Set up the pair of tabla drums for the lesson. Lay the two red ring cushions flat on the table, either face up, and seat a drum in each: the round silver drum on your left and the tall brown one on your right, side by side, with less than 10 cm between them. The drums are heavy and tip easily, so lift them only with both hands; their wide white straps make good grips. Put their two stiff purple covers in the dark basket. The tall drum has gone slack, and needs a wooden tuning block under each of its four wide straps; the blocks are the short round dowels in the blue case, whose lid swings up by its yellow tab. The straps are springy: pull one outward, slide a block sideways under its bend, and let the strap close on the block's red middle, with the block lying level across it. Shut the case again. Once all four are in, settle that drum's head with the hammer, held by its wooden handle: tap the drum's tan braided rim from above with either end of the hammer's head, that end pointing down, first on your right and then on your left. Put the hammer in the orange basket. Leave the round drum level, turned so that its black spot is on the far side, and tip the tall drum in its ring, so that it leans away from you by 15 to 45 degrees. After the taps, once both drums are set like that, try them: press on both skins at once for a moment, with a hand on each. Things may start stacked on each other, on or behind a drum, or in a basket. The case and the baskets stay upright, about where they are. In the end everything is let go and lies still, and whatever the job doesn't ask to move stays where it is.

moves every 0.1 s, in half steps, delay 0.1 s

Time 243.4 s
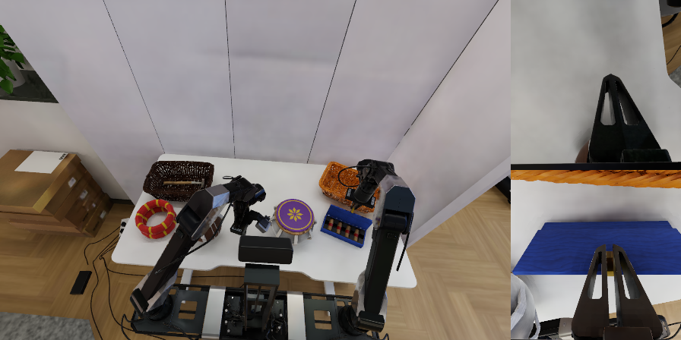C549 R605701375501600502590500457008 L490710344504596473464476410000

L467566473486486511500
L478550493494494506500
L480540499
L486528501
L488522501
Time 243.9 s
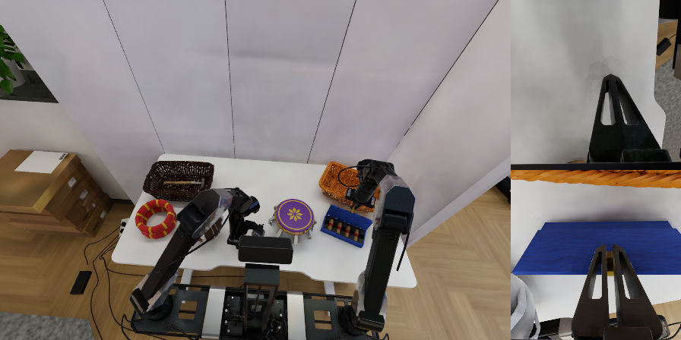C549 R605701375501600502590500457008 L485722339503594465477467409000

L492512500
L496506498
hold
hold
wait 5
R500500500500500502516 L500478500
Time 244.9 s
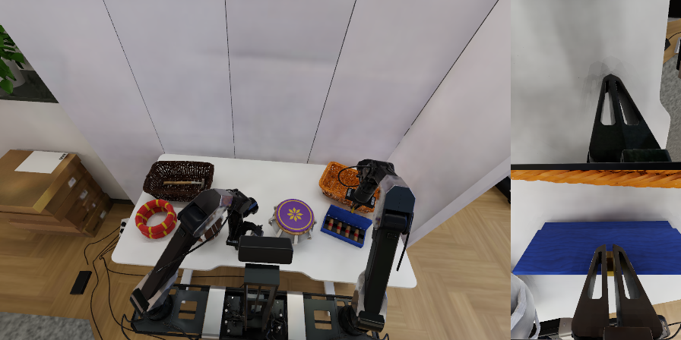C549 R605701375501600502590500457008 L484725339503593465478466409000

R500500500500500502516 L500458500
R502502500500502500510 L503428516506508496514
R500508498 L507404532512514491506
R498486496 L507410574523534487505
R498462498 L505426606533554484500
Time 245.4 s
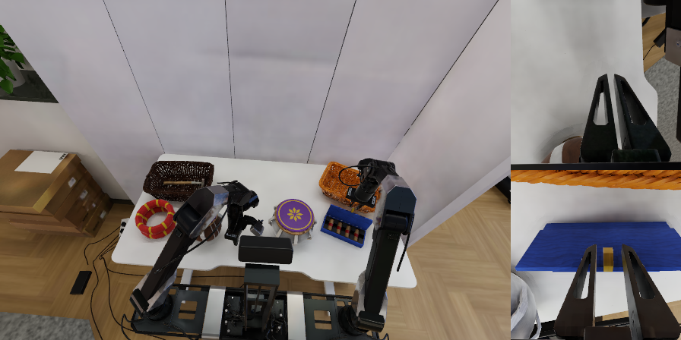C549 R605700375502600503590500456023 L484711342500595467467469411007

R484436505504482502495 L492444623538560488505
R470424511510464502495 L478458623538564496500
R451446514516450503492 L459464618538552506506
R431470515518440505494 L449464614539538510500
R414488510514438507492 L440466597537494510505
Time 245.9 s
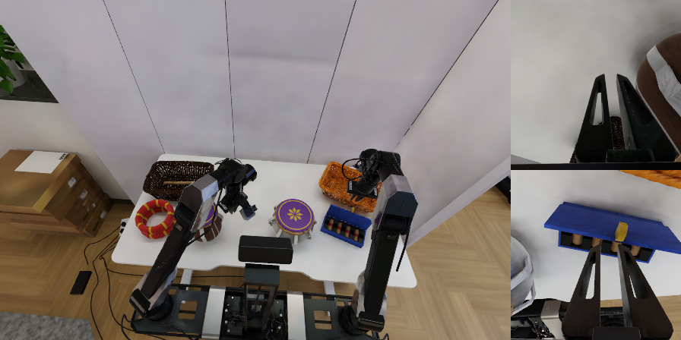C549 R599686377498599510598504483015 L478699371493600501423495436013

R406494508514438507495 L436470585538454506500
R402500508512436505495 L443474563534432500500
R402500504512434501500 L452476546530420495500
R400504505512434499494 L463484532526418489500
R398506503514436501500 L471490525523418485500
